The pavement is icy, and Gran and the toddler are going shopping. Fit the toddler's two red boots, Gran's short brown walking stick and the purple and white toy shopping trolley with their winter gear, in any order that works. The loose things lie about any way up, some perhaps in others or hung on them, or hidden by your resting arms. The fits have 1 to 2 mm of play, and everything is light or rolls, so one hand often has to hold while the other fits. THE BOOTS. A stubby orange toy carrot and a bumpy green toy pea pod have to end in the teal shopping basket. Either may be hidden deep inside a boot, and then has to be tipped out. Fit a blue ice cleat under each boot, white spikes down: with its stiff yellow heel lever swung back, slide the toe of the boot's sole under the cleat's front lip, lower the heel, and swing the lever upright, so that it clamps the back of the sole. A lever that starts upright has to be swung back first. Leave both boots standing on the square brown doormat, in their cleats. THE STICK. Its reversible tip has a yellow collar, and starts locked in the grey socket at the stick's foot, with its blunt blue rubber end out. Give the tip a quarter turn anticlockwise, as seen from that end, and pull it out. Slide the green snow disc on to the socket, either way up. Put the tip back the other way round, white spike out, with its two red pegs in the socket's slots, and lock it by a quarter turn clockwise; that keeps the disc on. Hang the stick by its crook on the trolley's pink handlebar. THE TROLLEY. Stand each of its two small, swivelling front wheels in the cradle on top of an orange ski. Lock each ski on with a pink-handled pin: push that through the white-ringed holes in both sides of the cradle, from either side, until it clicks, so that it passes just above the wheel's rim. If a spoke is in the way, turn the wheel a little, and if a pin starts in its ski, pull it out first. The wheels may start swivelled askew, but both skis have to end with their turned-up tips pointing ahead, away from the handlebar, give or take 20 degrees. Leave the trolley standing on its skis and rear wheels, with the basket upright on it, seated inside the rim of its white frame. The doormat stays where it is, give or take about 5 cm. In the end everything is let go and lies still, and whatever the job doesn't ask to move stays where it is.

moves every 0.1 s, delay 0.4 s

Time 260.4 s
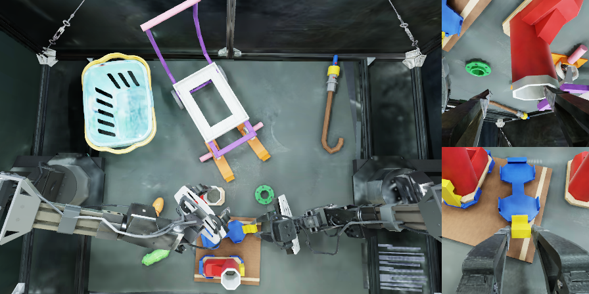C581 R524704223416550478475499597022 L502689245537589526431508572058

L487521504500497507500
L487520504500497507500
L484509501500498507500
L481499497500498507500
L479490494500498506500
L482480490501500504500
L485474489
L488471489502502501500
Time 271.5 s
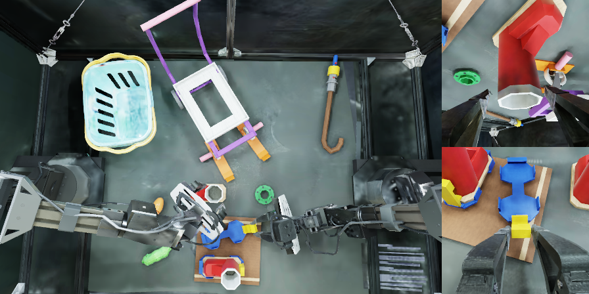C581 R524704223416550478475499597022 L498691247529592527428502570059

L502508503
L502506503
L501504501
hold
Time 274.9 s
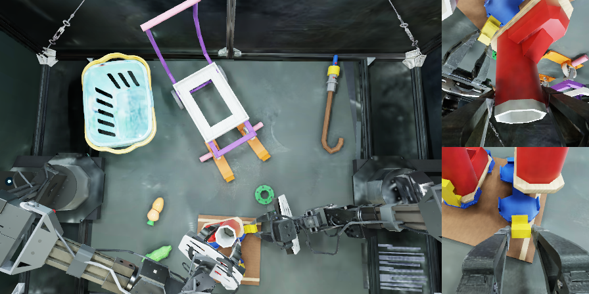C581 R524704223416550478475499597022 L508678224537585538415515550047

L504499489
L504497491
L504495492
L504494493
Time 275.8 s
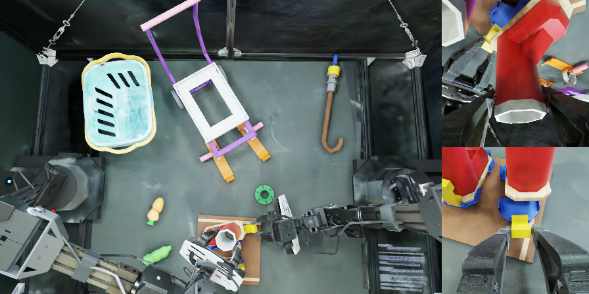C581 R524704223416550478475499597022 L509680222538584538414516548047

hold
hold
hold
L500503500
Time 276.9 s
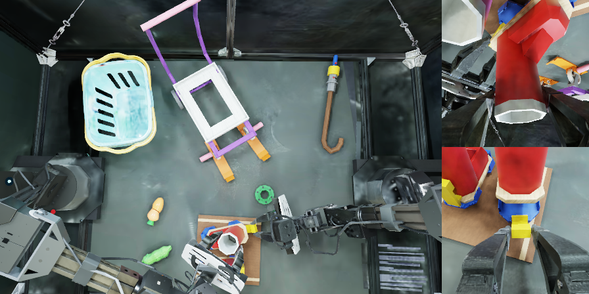C581 R524704223416550478475499597022 L510680220540583539415519549047

L497506501
L497505501
L497505501
L497504501
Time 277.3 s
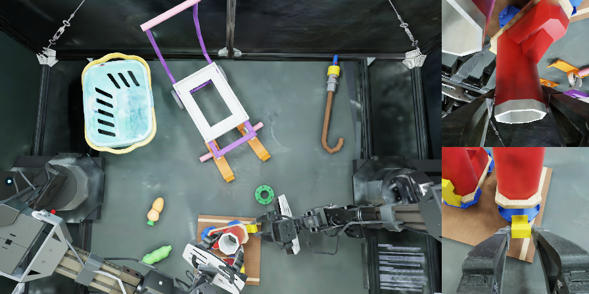C581 R524704223416550478475499597022 L510682220540583539415519549047

L497503501
L498502501
hold
hold
hold
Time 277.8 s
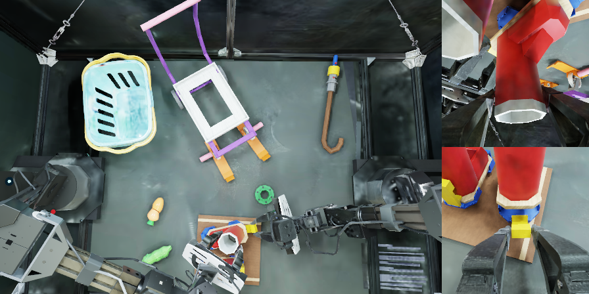C581 R524704223416550478475499597022 L510683220540583539415518549047

L500503500
L500507500
L500510500
L500512500501499501490
L500509500
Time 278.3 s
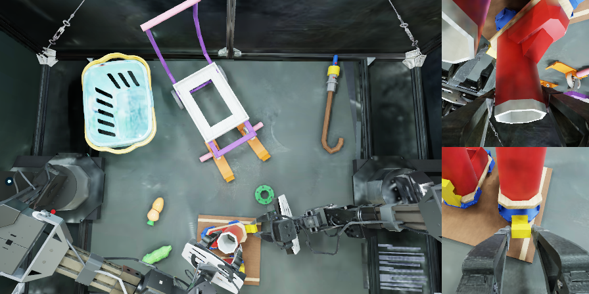C581 R524704223416550478475499597022 L509684220540583539414518549047

L499505500
L497503499
L494502498
L491503498
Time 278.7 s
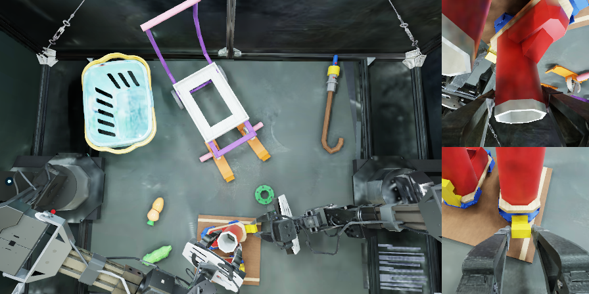C581 R524704223416550478475499597022 L509687220539583539414518548047

L490502498
L491502498
L494502497
L498505499498500506490
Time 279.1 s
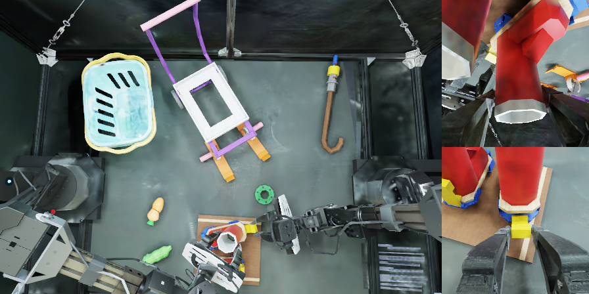C581 R524704223416550478475499597022 L509686220540582540414518548047

L502507501497500509490
L503507501497499508490
L505507502497498507490
L505507502498499507490
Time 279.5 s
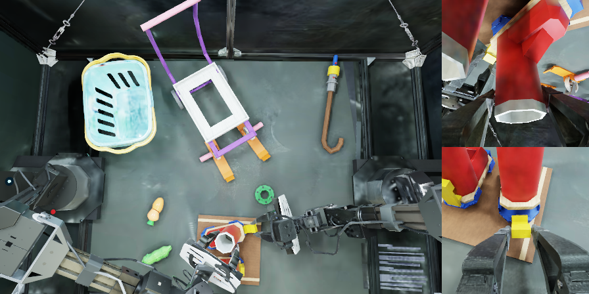C581 R524704223416550478475499597022 L507687219539583540414517549047

L505507501498499507490
L505507502497499507490
L505508502497499508490
L505508502497499508490
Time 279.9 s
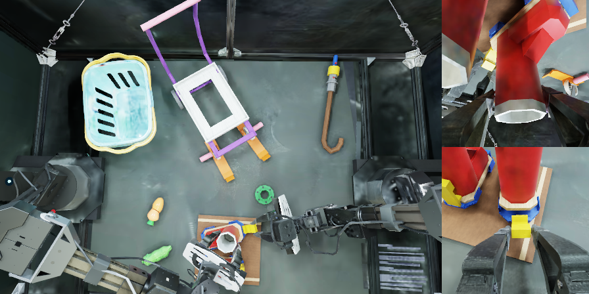C581 R524704223416550478475499597022 L509688219532587537413511549047

L503507501498499505490
L502505500499499503490
L501504500
L501503500
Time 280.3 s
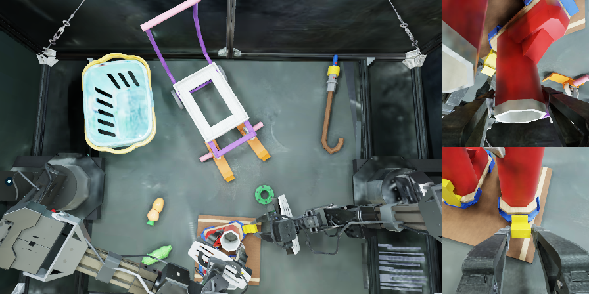C581 R524704223416550478475500597022 L511690220524590535413505548047

L501502500
L500503500
L500503500
L500503500
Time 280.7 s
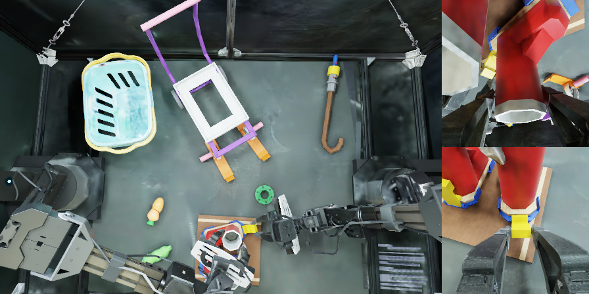C581 R524704223416550478475500597022 L511691220523591535412503548047

L500503500
R499500500500499500514 L500503499
R499500500500500500511 L500502499
R500501501499500500508 L500502499
L500502499
R499500502 L499502499
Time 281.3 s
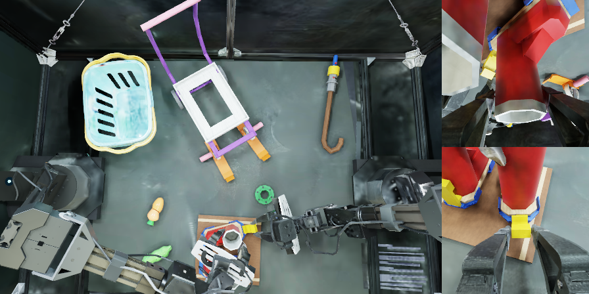C581 R524704223416550478474500597023 L511691220522591535412503548047

R499501502
R507497504
R515493505
R516494505499500504500
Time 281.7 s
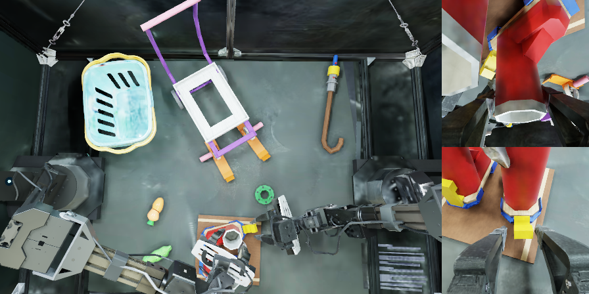C581 R524704223416550477474500596032 L511691221522591535412503548047

R513498503498500509500
R510506502497500513500
R507513501496500514500
R505510500498500509500
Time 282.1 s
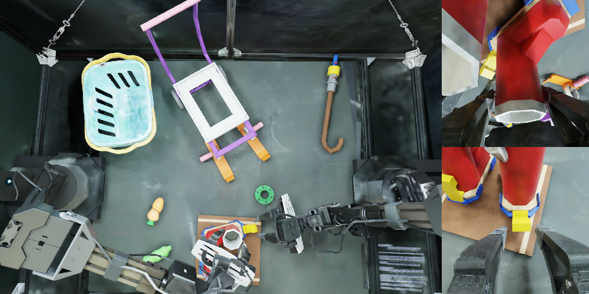C581 R527703224416549477474500597032 L511691221522591535412503548047

R504505499499500504500
R504503498500500500468
R504503497500499499468
R505504497500499499483
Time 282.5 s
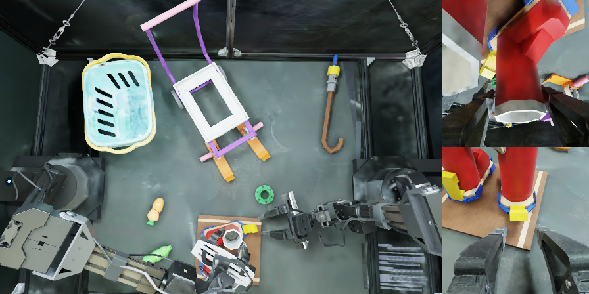C581 R529705226409534477475499597032 L511691221522591535412503548047

R504503497
R503502497
R501501498 L499501498
R495503498
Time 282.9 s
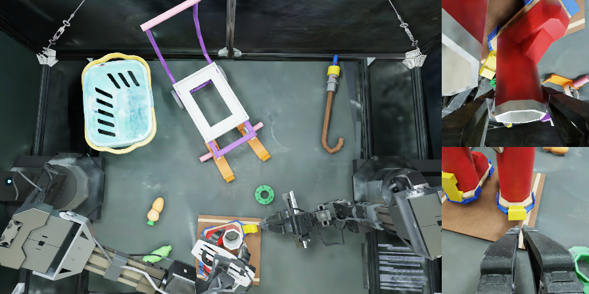C581 R529705226408533477476499597000 L511691221522591535412503548047

R488504497
R485499496
R484492496
R485488497
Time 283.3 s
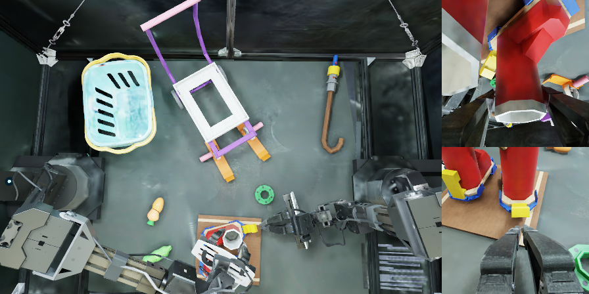C581 R530706225409534477475500597000 L511691221522591535412503548047

R483483496
R483485497
R483486497
R483485498500500504500
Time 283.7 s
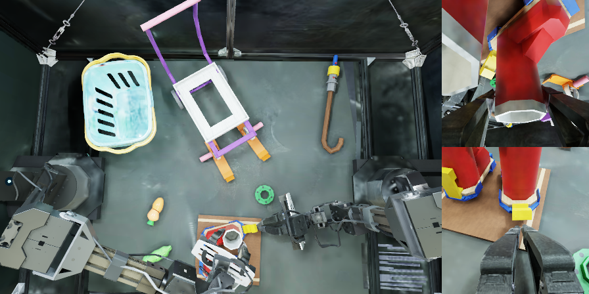C581 R527707224410536477475500597000 L511691221522591535412503548047

R486486498500500504500
R486486498500500504500
R484486499499500504500
R484486498499500504500
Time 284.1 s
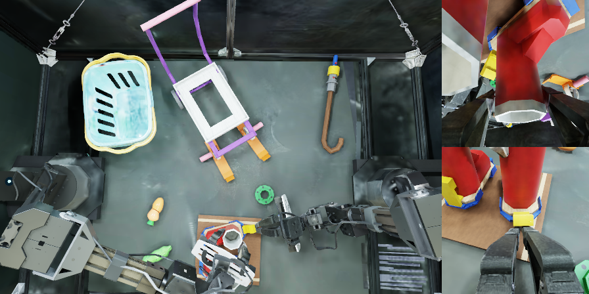C581 R524706223410537477475500597000 L511691221522591535412503548047

R487487499500500504500
R488487501500501504500
R490487501499501504500 L499501498
R491488502499501504500
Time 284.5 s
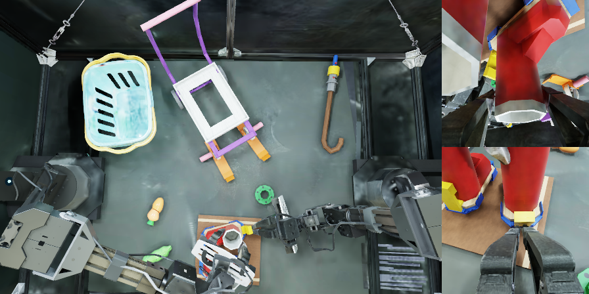C581 R522706222411538476474500597000 L511691221522591535412503548047

R491487502500501504500
R491487502500501504500
R491489501499501504500
R495495501
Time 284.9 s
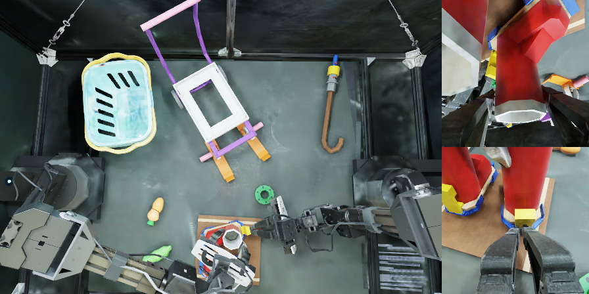C581 R521706222411538476474500597000 L511691221522591535412503548047

R498497501
R499499501
R499499501
hold
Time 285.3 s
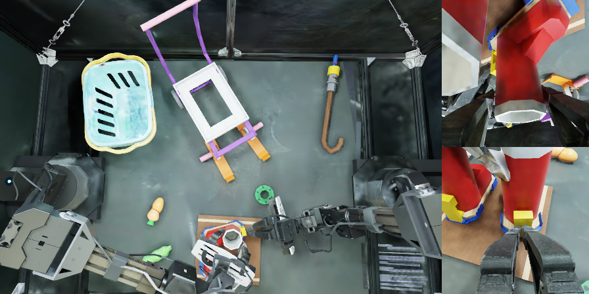C581 R519703222409535476474500597000 L511691221522591535412503548047

R509495503 L500501499500500500514
R520491506 L500501499500500500512
R526491508 L497487494500500500510
R530497508 L495470491
R526500505501499497500 L495465490
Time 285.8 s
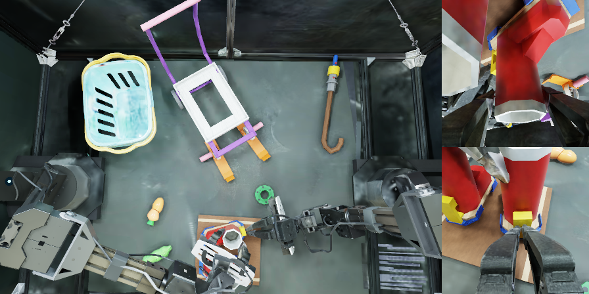C581 R519703222409534476475500597000 L511691220522591535412503548048

R518504503501499497500 L486462491498504502500
R511507501501499497500 L476461494496507505500
R509508500501499497500 L475465496496506505500
R508508500501499497500 L468474499496507507500
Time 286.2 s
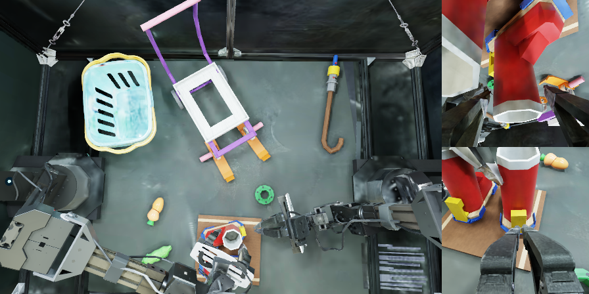C581 R526697224408531476475500597000 L509688219519591536411500547058

R507507500501499497500 L462481500495509510500
R507508500501500497500 L466485501495508509500
R505506500 L464488500494509509500
R504505500 L460491500494511510500
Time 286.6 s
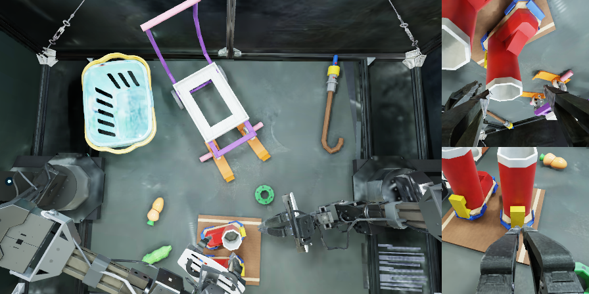C581 R527697225408531476475500597000 L501679216514594530415496553058

R503504498 L468493501495509508500
R502503498 L468498499494509509500
R502503497 L465504497493511511500
R501503498 L464510494491513512500
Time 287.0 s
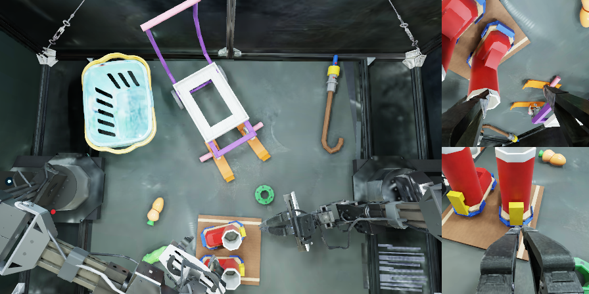C581 R528698225408533477476500597000 L489676216505597522423490563058

L466516493490513512500
L470522489489513512500
L474527488488512512500
L483519493492507508500
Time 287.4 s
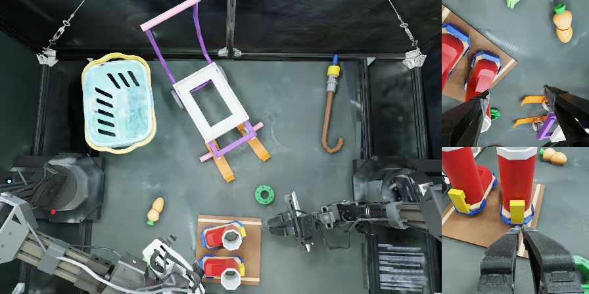C581 R529698225409533477475500597000 L479677214497599514432487572058

L486522494492505507495
L486526494492506508495
L486528493492506508500
L490518498496504506500
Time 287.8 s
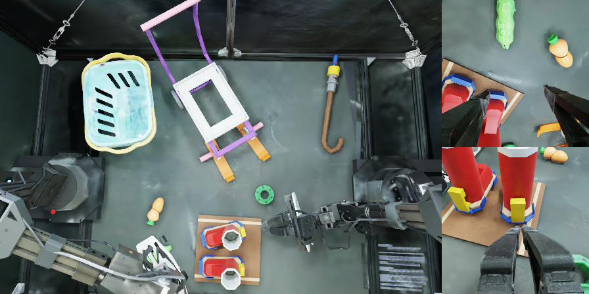C581 R529699225409534477475500597000 L469685209484599501447491584058

L490515498496503504500
L490515498496503504500
L490515499496502505500
L491514500496502505500
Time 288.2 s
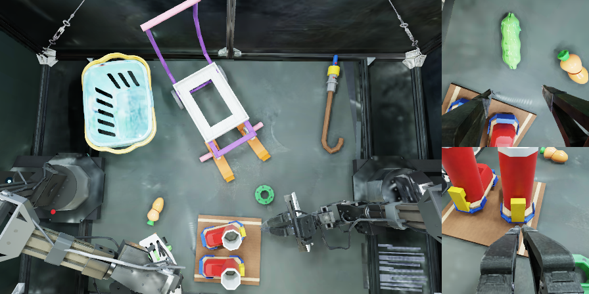C581 R529699225409534477475500597000 L466693206477597493453495588054

L493511501497502504500
L493510501498501503500
L493509501498501503500
L493509501498502503500
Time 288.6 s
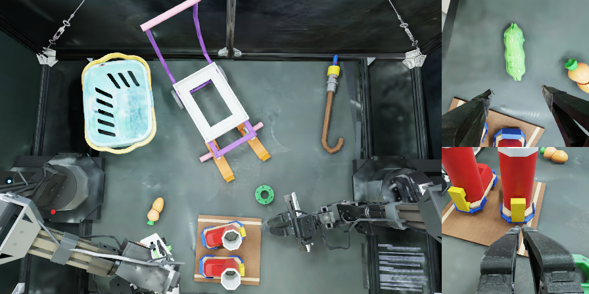C581 R529699225409534477475500597000 L463697204473596489456498590054

L493509501498502503500
L494508502499501503500
L495506503
L496504504
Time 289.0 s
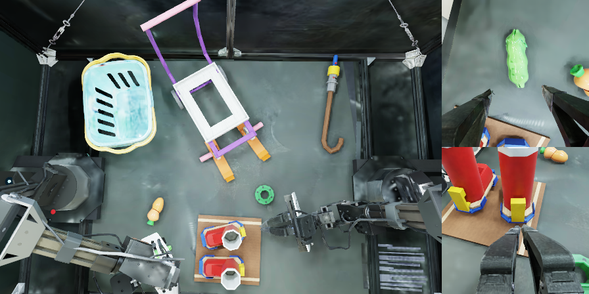C581 R529699225409534477475500597000 L462699203472595486458500591054

L497502503
L497502504
L497502503
L498502502
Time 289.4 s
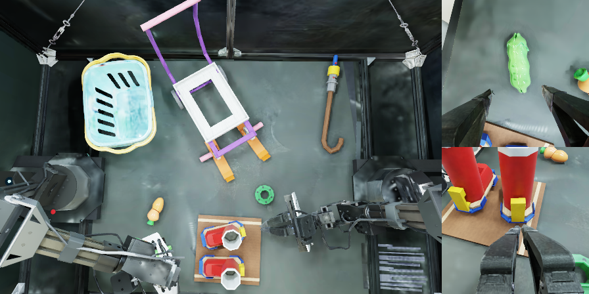C581 R529699225409534477475500597000 L461701202470594485458501591054

hold
hold
hold
hold
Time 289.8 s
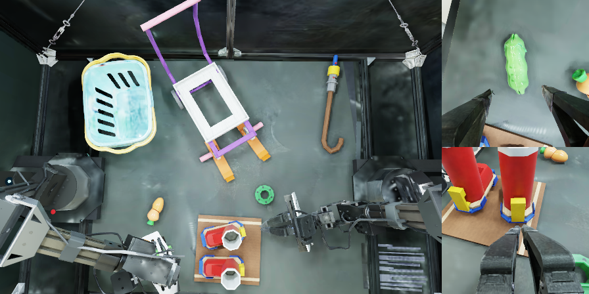C581 R529699225409534477475500597000 L461701203469594485459500591054

L495510498499497500500
L490519497498494500500
L491519496499494500500
L492517496500496500500
L494516496
L495515495
L496509496
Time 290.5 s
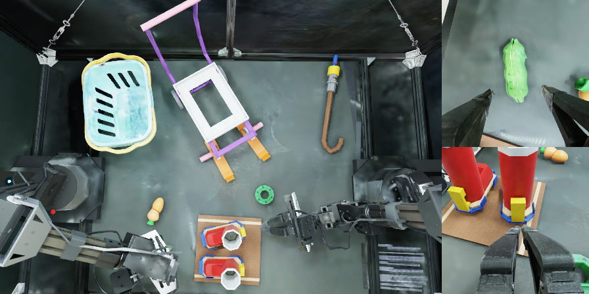C581 R529699225409534477475500597000 L458706203469594483455501589054

L496508496
L496508496
L496509496
L497508496
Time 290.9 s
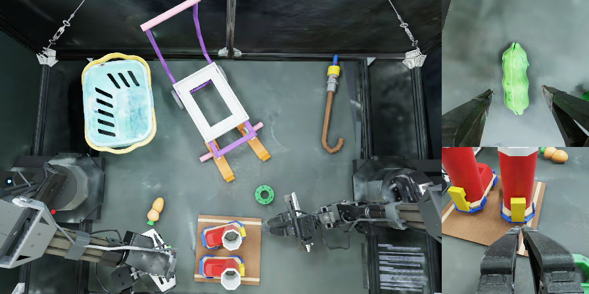C581 R529699225409534477475500597000 L457711203470594482453501588054

L496508496
L496507497
L497504497
L498502497
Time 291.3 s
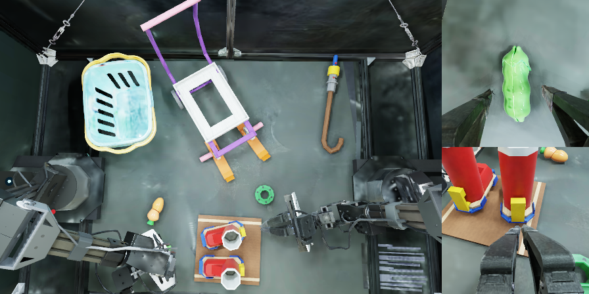C581 R529699225409534477475500597000 L456713202470594482452501588054

L499501497
L499500497
L499500498
L499500498
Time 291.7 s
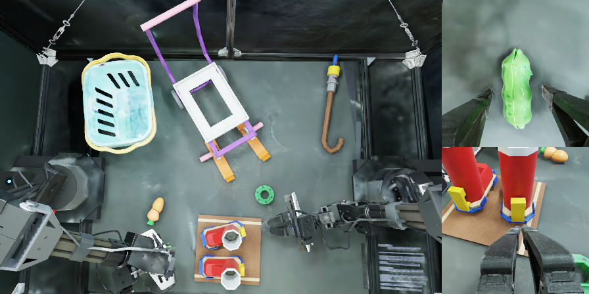C581 R529699225409534477475500597000 L456715202470594482452501588054

hold
hold
hold
hold
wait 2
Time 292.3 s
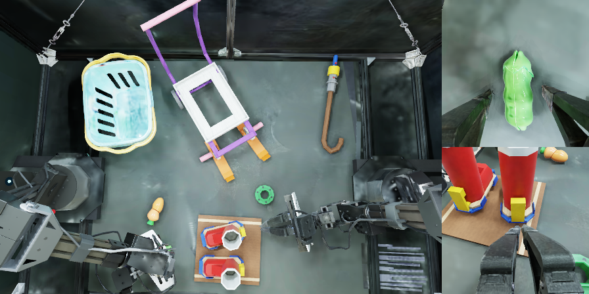C581 R529699225409534477475500597000 L455715201470594482453501588054

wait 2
L500500499500500500460
L500501500500500500460
L500500500500500500460
L500500500500500500472
L500500500500500500472
L500500500500500500472
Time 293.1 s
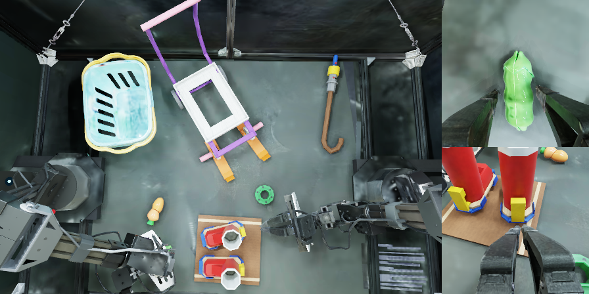C581 R529699225409534477475500597000 L455715201470594482453501588029

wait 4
L503482504500497500490
L506463508500494500490
L513457518501487499490
L522460526501481497490
L524467531502478497490
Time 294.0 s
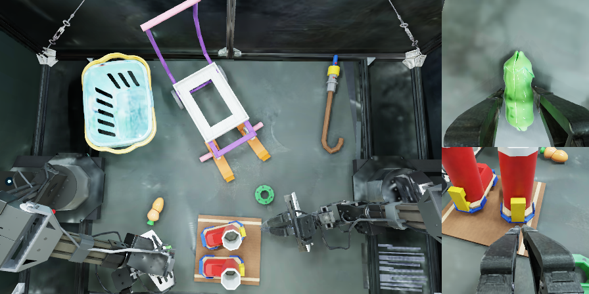C581 R529699225409534477475500597000 L455715201469593483453501588029

L523470533502477497490
L521472533501477497490
L519473533501477497490
L518475534502477497490
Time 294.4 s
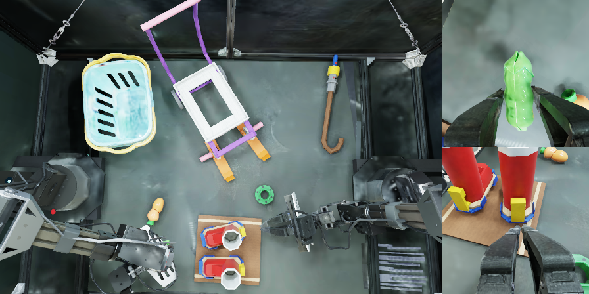C581 R529699225409534477475500597000 L458703209472594479437498578028

L516477535502477498490
L515477535502477498490
L514478536502477497490
L512478536501477497490
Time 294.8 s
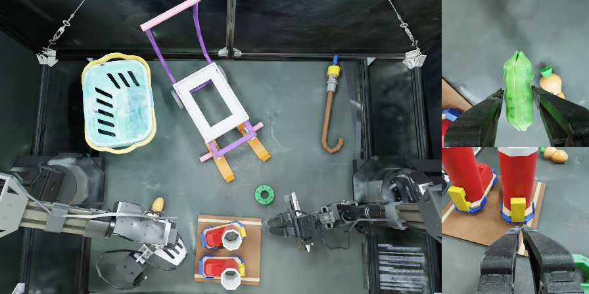C581 R529699225409534477475500597000 L463696219478595476420497560028

L511479536501477497490
L509479536502477497490
L508480536502477498490
L506480536502477498490
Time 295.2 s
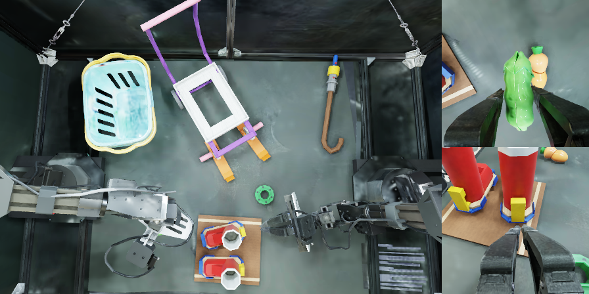C581 R529699225409534477475500597000 L466689233487595473405496532028

L504481537502477498490
L503481537501477497490
L502481537501477497490
L499481536502476498490
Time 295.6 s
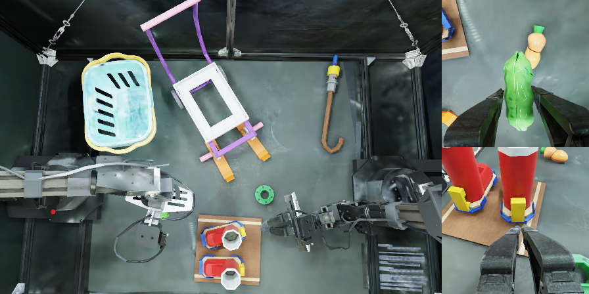C581 R529699225409534477475500597000 L467684245494596473400495505028

L498481536502477498490
L497481535502477497490
L496481536502477497490
L493482535502477498490
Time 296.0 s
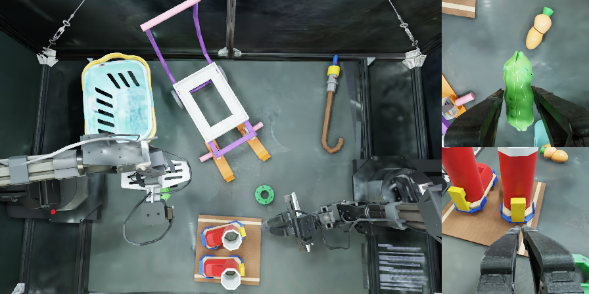C581 R529699225409534477475500597000 L465679257502596474403496477028

L492483535502477498490
L491483533501477498490
L490484533501476498490
L488485532502476498490
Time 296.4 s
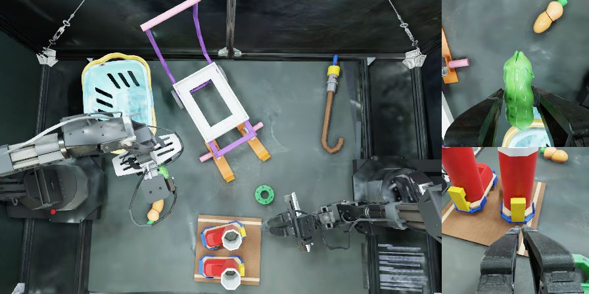C581 R529699225409534477475500597000 L462675268509597477413497451028

L487486532502477497490
L486488531502477497490
L484492529501477498490
L483496528501477499490
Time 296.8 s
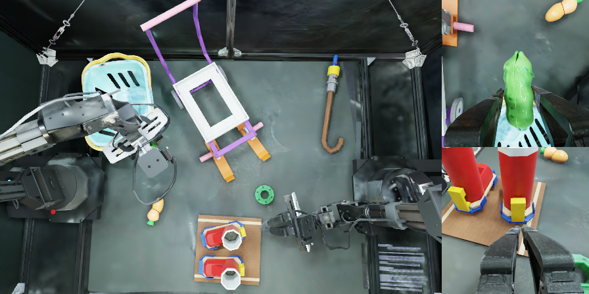C581 R529699225409534477475500597000 L457671278515597481430497429028

L481499527501477499490
L480503526501476499490
L479505526501476498490
L479510525501477498490
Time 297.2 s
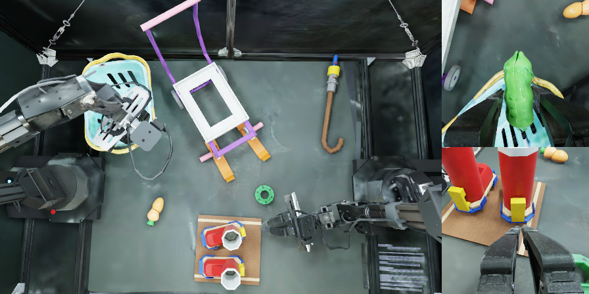C581 R529699225409534477475500597000 L451668287521597487452499412028

L478515524501477498490
L477521522501477498490
L476525521501476498490
L479531518500479499490
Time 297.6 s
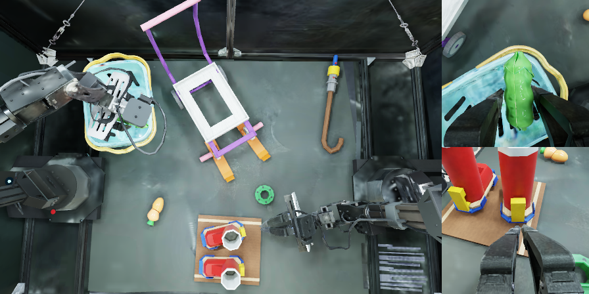C581 R529699225409534477475500597000 L444670295525597494478500403028

L482534515501482499490
L486531511500486499490
L491533508500491499490
L494538505500494499490
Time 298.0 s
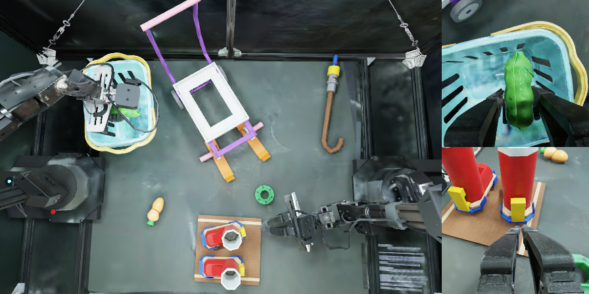C581 R529699225409534477475500597000 L436679302527596501504500400028

L497530504500496500490
L498530504
L499531503
L500529503
